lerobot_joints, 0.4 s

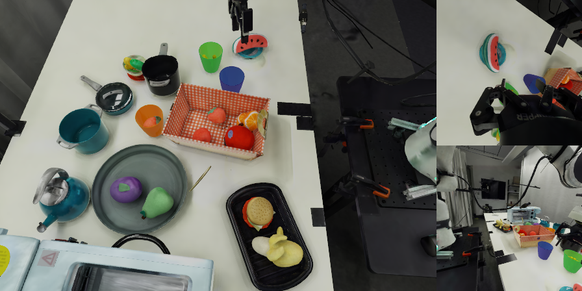R joints -36 36 -1 -95 11 118 -62, 523 -344 131, -8 25 -96, -32 91 26, 82. Camera 551 354 739, 3 -46 -89, -100 -6 0
{"j1.pos": -35.9, "j2.pos": 35.8, "j3.pos": -0.5, "j4.pos": -94.6, "j5.pos": 10.8, "j6.pos": 117.8, "j7.pos": -62.2, "grip.pos": 93}

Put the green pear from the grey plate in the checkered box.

{"j1.pos": -31.1, "j2.pos": 30.9, "j3.pos": 0.7, "j4.pos": -102.0, "j5.pos": 11.7, "j6.pos": 121.7, "j7.pos": -54.3, "grip.pos": 93}
